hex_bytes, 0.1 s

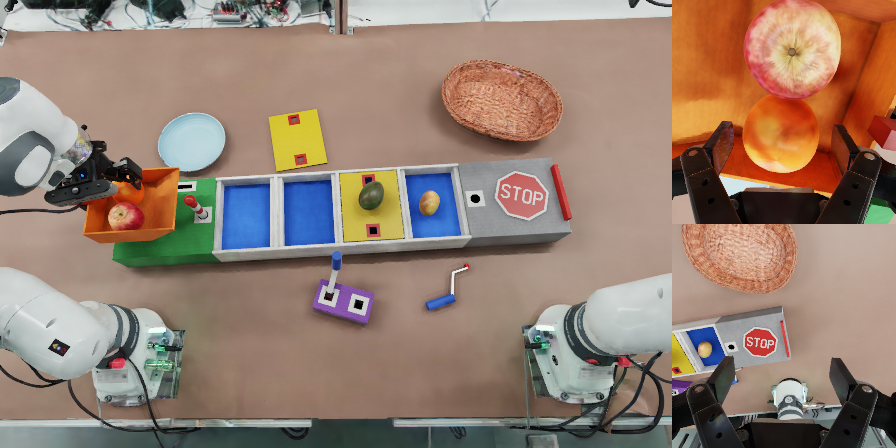R 567 552 612, 0 99 -11, 99 -1 -12, 85. L -520 834 393, 3 100 -1, -96 3 -26, 78. Camera 1036, -2 94 34, 100 2 0

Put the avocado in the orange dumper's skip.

8008008008008008000007FF8007FA80B800804162
